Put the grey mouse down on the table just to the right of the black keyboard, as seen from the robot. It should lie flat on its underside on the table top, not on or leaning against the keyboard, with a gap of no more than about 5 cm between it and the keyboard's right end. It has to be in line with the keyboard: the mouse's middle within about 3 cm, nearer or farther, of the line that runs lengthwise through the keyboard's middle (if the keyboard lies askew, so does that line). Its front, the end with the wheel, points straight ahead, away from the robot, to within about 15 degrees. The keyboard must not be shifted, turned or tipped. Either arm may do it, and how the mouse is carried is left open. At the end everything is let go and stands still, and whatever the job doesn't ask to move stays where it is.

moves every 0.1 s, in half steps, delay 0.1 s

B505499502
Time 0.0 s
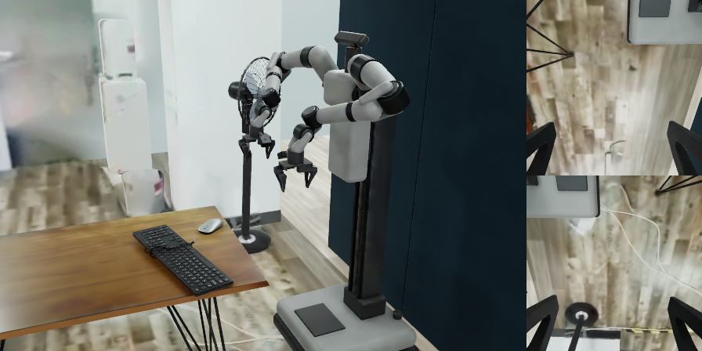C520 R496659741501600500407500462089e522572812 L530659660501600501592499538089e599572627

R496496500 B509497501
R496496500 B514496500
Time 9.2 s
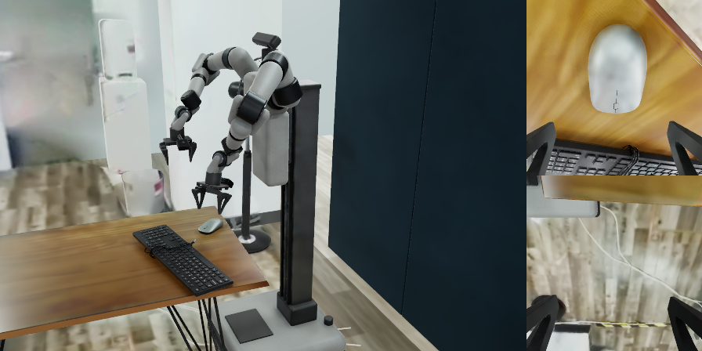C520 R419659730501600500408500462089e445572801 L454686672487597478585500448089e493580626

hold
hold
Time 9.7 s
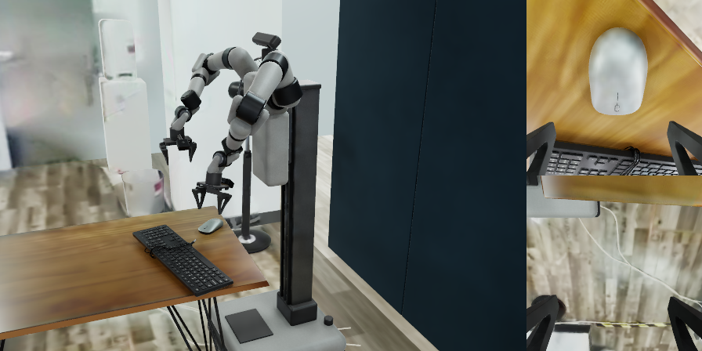C520 R419659730501600500408500462089e445572801 L454686672486597478585500447089e493581626

L513562495
L511560500
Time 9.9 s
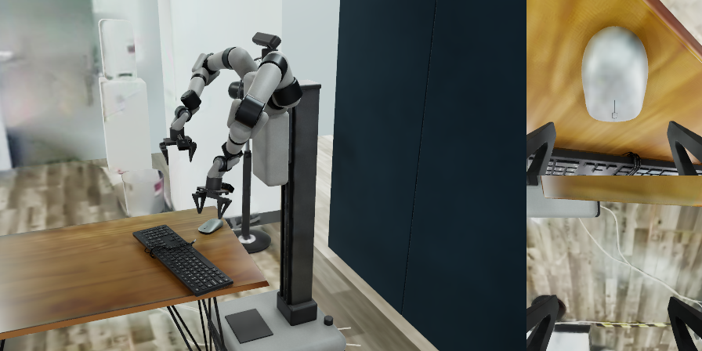C520 R419659730501600500408500462089e445572801 L454691671486596477584499446089e492584626

L502544505
L501530507
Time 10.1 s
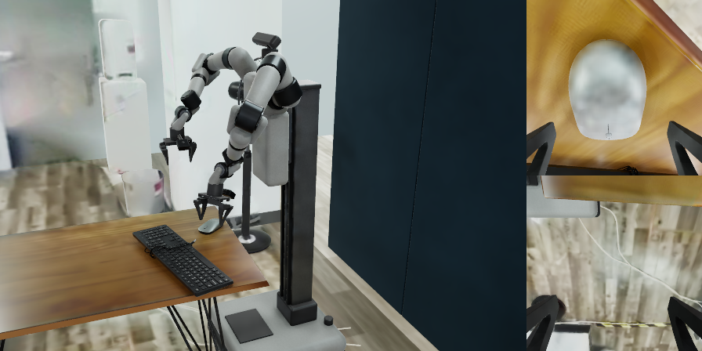C520 R419659730501600500408500462089e445572801 L455697670487596477584499446089e491587627

L498518506502502501485
L498512504502502501485e508518497
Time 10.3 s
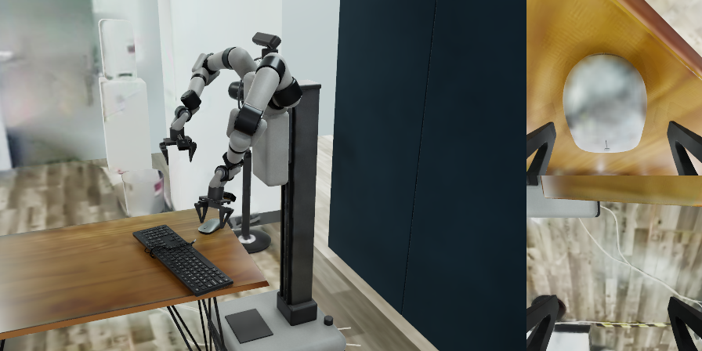C520 R419659730501600500408500462089e445572801 L455699670487597477584499446086e491590627

L498506504501502503468e509514495
L501504503502500501477
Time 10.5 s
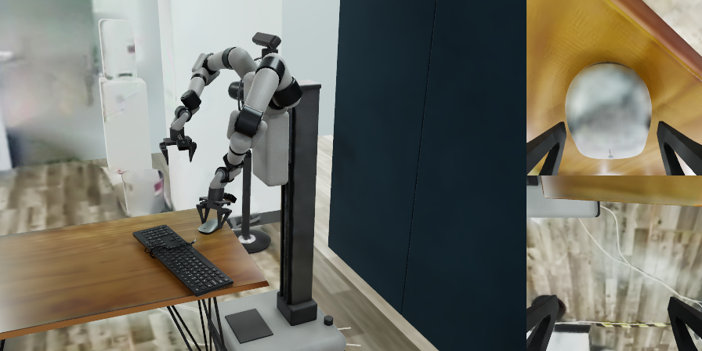C520 R419659730501600500408500462089e445572801 L455700671485597478583500444068e491591627

L501502498500498500488
L501500498500498500491
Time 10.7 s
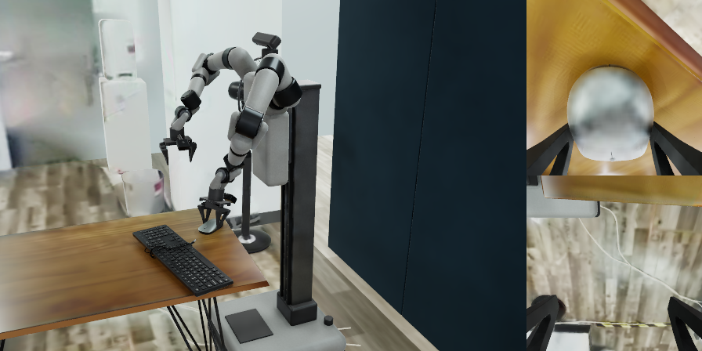C520 R419659730501600500408500462089e445572801 L455701672485596478583500444060e492591627

L500500500501498498491
L500502500501498498491
L499486497
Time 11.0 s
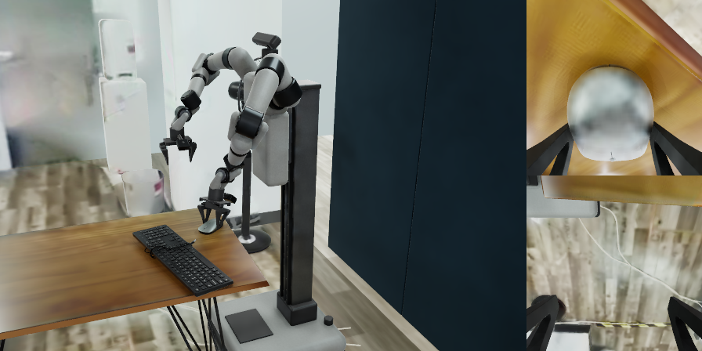C520 R419659730501600500408500462089e445572801 L455701671485597478583500445060e492591627

L500470500
L490440498
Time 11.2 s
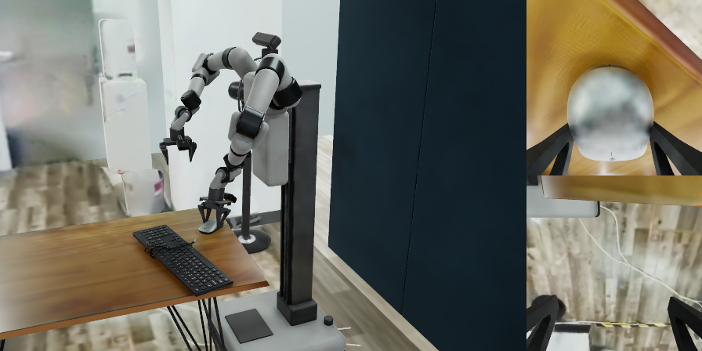C520 R419659730501600500408500462089e445572801 L455699672486597479583500445060e492591627

L480418496
L483444495
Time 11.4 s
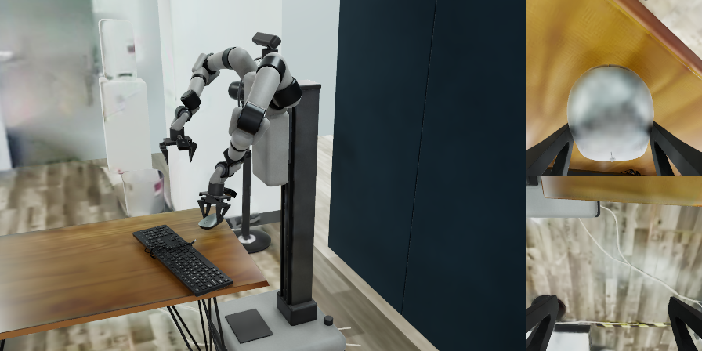C520 R419659730501600500408500462089e445572801 L455693672486597479583500445060e493586626

L485478494
hold
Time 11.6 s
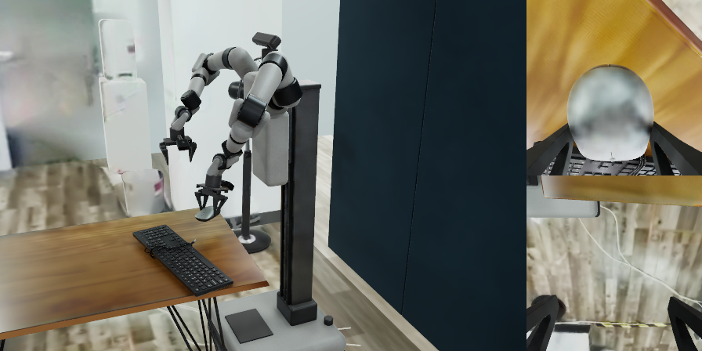C520 R419659730501600500408500462089e445572801 L453688672485597479583501445060e494582625

hold
hold
